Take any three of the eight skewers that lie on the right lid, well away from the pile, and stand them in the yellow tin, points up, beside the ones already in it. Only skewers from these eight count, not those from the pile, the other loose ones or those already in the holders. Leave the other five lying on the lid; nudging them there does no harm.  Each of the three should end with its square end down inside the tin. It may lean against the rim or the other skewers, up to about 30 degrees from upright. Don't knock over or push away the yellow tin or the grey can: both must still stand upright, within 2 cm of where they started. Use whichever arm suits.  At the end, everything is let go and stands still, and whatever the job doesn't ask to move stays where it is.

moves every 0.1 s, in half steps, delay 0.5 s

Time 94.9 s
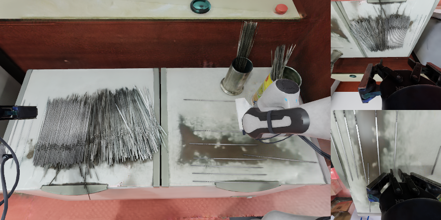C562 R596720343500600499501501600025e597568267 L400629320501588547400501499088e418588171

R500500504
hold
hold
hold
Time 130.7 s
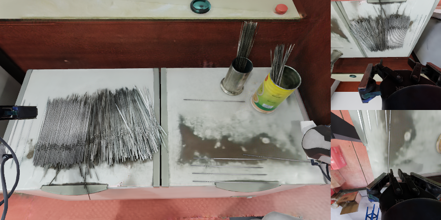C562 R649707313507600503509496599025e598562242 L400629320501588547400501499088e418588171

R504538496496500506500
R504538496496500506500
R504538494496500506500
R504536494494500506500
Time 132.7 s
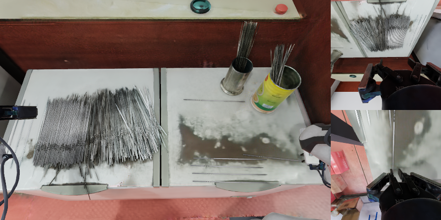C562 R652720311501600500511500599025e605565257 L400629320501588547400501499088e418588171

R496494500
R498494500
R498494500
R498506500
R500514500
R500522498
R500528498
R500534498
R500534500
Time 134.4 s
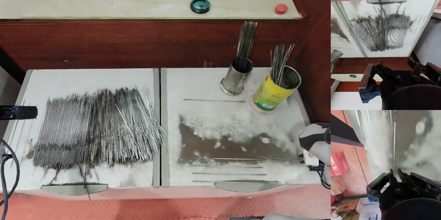C562 R651723310498600500512500599025e606566259 L400629320501588547400501499088e418588171

R506526504
R508524505
R508524505
R508522505
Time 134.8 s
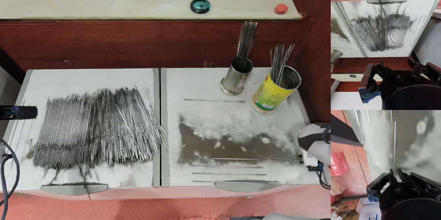C562 R651723310498600500512500599025e606566260 L400629320501588547400501499088e418588171

R506520502
R506516500
R506508500
R504504500
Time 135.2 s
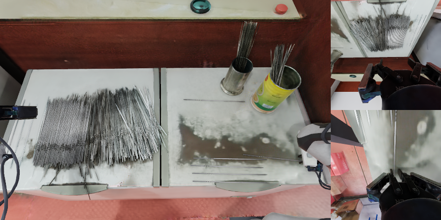C562 R651724310499600501512500599025e606567261 L400629320501588547400501499088e418588171

R500500500
hold
hold
hold
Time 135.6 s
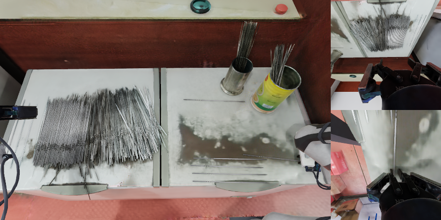C562 R651726311500600501511499599025e607568263 L400629320501588547400501499088e418588171

R500502500500500500495
R500504500500500500495
R500504500500500500485
R498504498500500500490
R498504496500500500480
R496504494498500502489
R496504494498500502490
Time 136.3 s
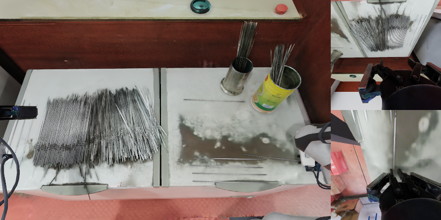C562 R652726311500600501511499599021e607568263 L400629320501588547400501499088e418588171

R496504494
R496484494
R496466496
R492424505500498498498
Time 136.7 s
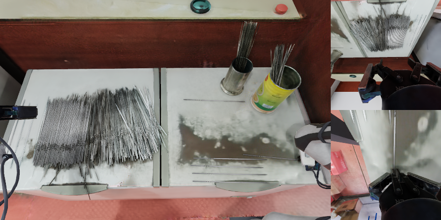C562 R652726311501600501511499599003e607568263 L400629320501588547400501499088e418588171

R489384515500496494498
R481348539505492480498
R470328554508488468498
R471362540510490473498
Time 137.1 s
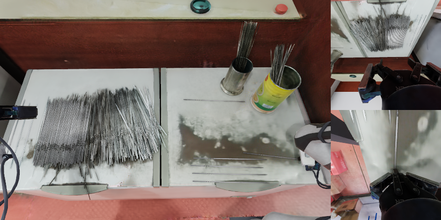C562 R652726311500600501511499599003e607567262 L400629320501588547400501499088e418588171

R466370536510488469498
R468378534508484462498
R471370540509482454498
R475358542509482449498
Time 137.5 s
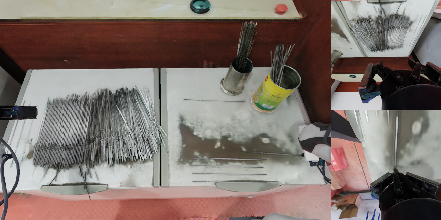C562 R652713316508600500505500600003e603564254 L400629320501588547400501499088e418588171

R483350539510482445498
R492342538512482443498
R497338538512482443498
R501338540512480441498
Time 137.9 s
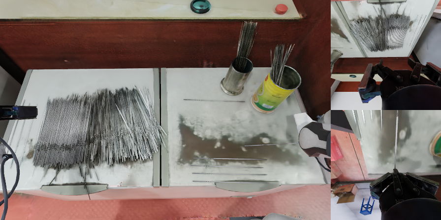C562 R647698325523597505495496600003e595562240 L400629320501588547400501499088e418588171

R503336540514480441498
R501336540514482439498
R501336540516482439498
R501334542516482439498
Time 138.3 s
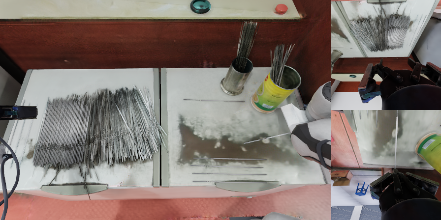C562 R642681334544589513481495598003e587561231 L400629320501588547400501499088e418588171

R501334544518482439498
R501332546518482441498
R499332548518482441498
R497332550518480441498
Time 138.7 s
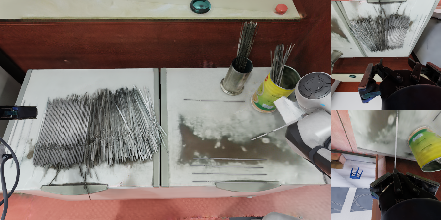C562 R640663342562575523466499594003e580562224 L400629320501588547400501499088e418588171

R492332554520480439498
R490334555520480441498
R486338561520480441498
R484340567522480441498
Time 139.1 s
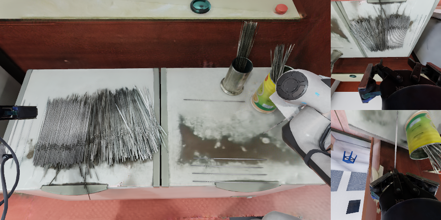C562 R637645351575556535455506589003e576564221 L400629320501588547400501499088e418588171

R476344583522482447498
R469352598519484455498
R469382606516490471498
R471408610513494483498
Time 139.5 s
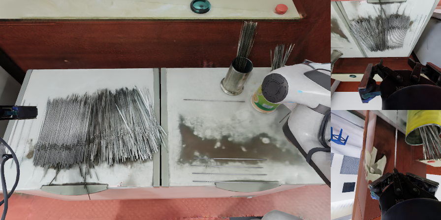C562 R634627361581534547446516582003e573564221 L400629320501588547400501499088e418588171

R475430609511498489498
R477458605509500491498
R477478601509500491498
R484484583509500491498
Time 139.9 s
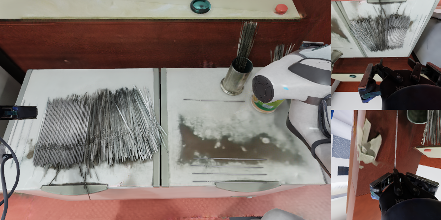C562 R629610373581514556442524578003e572564226 L400629320501588547400501499088e418588171

R492502562511500493498
R497512542513500493498
R503526518514500493498
R504536502515500491498
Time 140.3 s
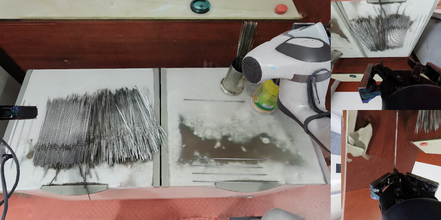C562 R624608387581512557442524577003e578562237 L400629320501588547400501499088e418588171

R505532492515500491498
R505536484515500491498
R505538480515498491498
R503532480517498491498
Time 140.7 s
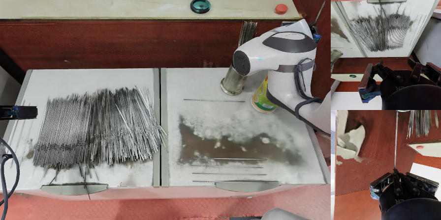C562 R623617394581514557442526577003e583562248 L400629320501588547400501499088e418588171

R503536480517498491498
R501540480517498491498
R499536484515496491498
R501540486515496491498
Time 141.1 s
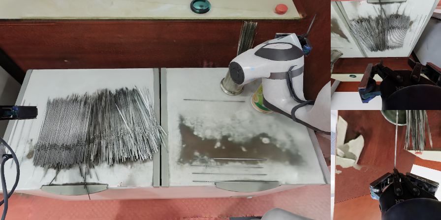C562 R624630393582514556442526577003e586563253 L400629320501588547400501499088e418588171

R501538488517496491498
R501534490517496491498
R500514494515496491498
R500506496515496491498
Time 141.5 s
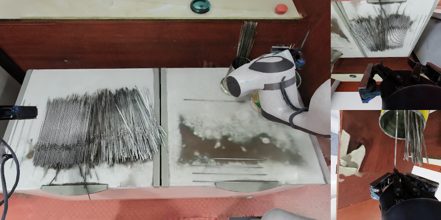C562 R625643390582514556443526578003e588564258 L400629320501588547400501499088e418588171

R500498496515496491498
R500494494515496489498
R500492494515496489498
R502490496513496491498
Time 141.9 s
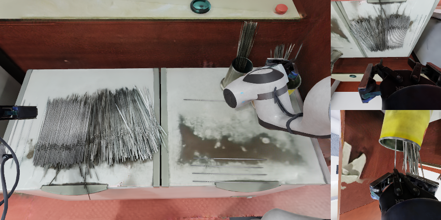C562 R625654387582514556443525578003e591566263 L400629320501588547400501499088e418588171

R502486498513496491498
R504482498513496491498
R504480498515496491498
R502480498515494491498
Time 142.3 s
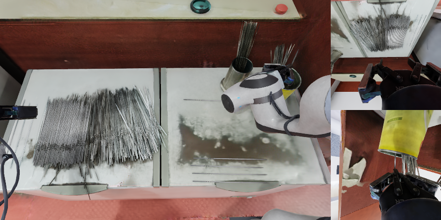C562 R625659386582513556443525578003e593567267 L400629320501588547400501499088e418588171

R502478498515494491498
R502474500513494491498
R502470500513496491498
R502468500513496491498
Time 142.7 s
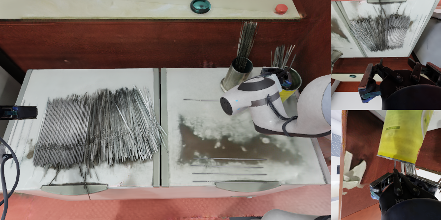C562 R626663386582514555443525578003e594568269 L400629320501588547400501499088e418588171

R502468500513496491498
R504468500513496493498
R502470502513496493498
R500472502510496497498
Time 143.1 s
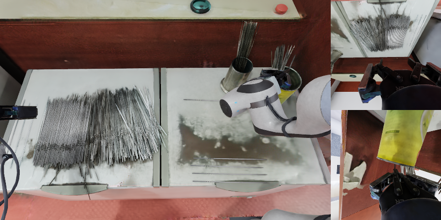C562 R625664385582513556443526578003e594569270 L400629320501588547400501499088e418588171

R498476504508496499498
R496482502
R496484500
R496490498
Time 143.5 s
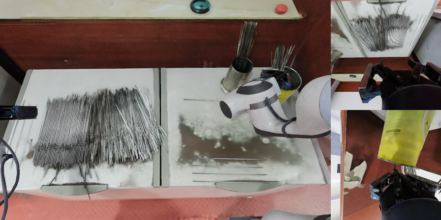C562 R626663385582510556443525578003e594569270 L400629320501588547400501499088e418588171

R496494498
hold
R500504500
R502508500
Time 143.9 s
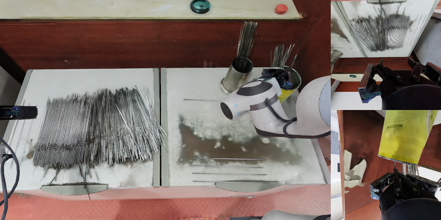C562 R626661386582507557443523579003e593568269 L400629320501588547400501499088e418588171

R502508500
R502506502
R502504502
hold
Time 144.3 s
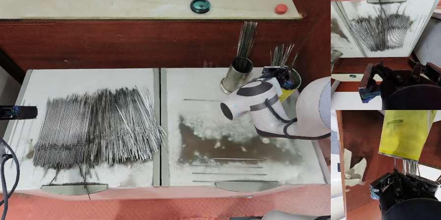C562 R626659385581506558442522579003e593568268 L400629320501588547400501499088e418588171

hold
hold
R500502502498502500520
R500500500498502500520
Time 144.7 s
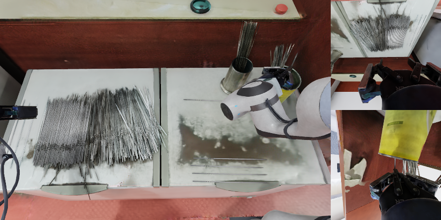C562 R626660385581507558442522578003e593568268 L400629320501588547400501499088e418588171

R483496489498502500520
R466490476500502498509
R439462456
R418436434
R417398426
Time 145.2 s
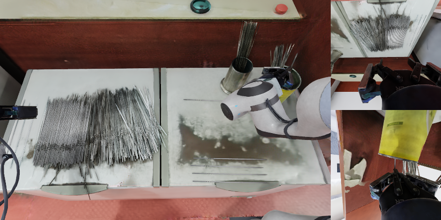C562 R626660385581507558442522578014e592568268 L400629320501588547400501499088e418588171

R423370423498502494500
R452394439498502494500
R479430455498502494500
R498470466496504494500
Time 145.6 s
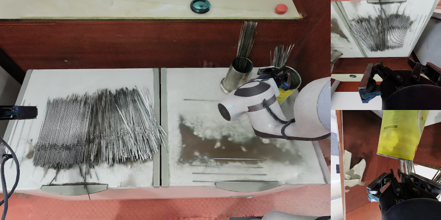C562 R619659384581509559441521578023e590566264 L400629320501588547400501499088e418588171

R506500476494504498500
R505510484494506500500
R505508488494506500500
R503502492496504498500
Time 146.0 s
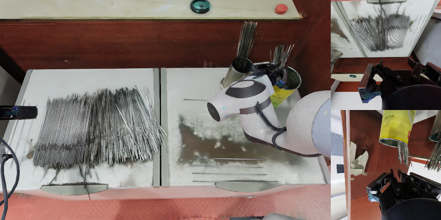C562 R609642377580507560440520578023e582563251 L400629320501588547400501499088e418588171

R500500496
hold
hold
hold
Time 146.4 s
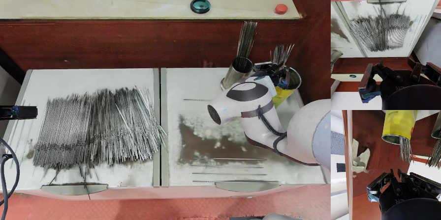C562 R609642375581507559441522578023e580562246 L400629320501588547400501499088e418588171

hold
hold
hold
hold
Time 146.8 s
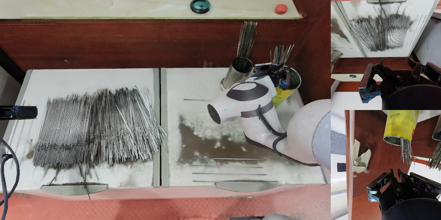C562 R610643374581507558442523578023e580562246 L400629320501588547400501499088e418588171

hold
hold
hold
hold
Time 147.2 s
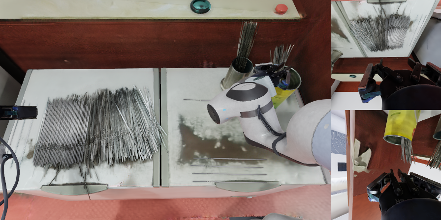C562 R610642374581506558442523578023e580562246 L400629320501588547400501499088e418588171

hold
hold
hold
hold
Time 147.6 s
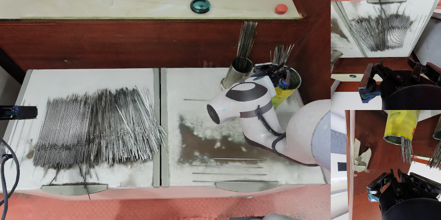C562 R609642374581506558442523578023e580562246 L400629320501588547400501499088e418588171

hold
hold
hold
hold
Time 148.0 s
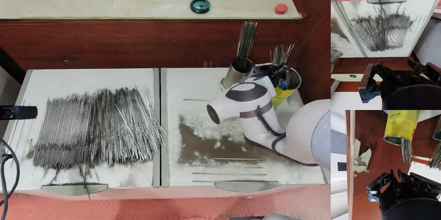C562 R609643374581507558442523578023e580562247 L400629320501588547400501499088e418588171

done
